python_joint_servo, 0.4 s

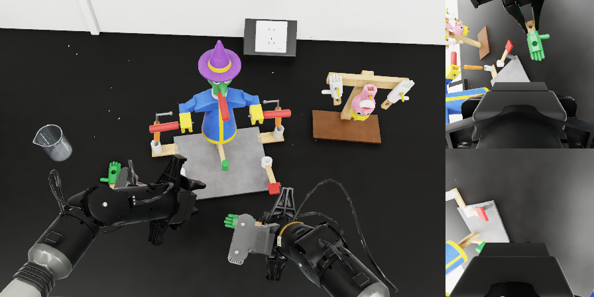R joints 31 98 -67 -3 37 -51, 359 -102 107, 48 17 -86, -87 17 -45, 16. L joints -21 107 -79 -45 40 -51, 405 34 154, 35 -62 -70, -72 30 -63, 45. Camera 135 -4 824, 49 -2 -87, -3 -100 1
right.servo_j([0.536, 1.704, -1.163, -0.052, 0.649, -0.895])
right.gripper.move(0.016)
left.servo_j([-0.363, 1.864, -1.381, -0.793, 0.703, -0.893])
left.gripper.move(0.045)

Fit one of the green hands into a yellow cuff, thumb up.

right.gripper.move(0.000)
left.servo_j([-0.391, 1.920, -1.347, -0.961, 0.809, -0.961])
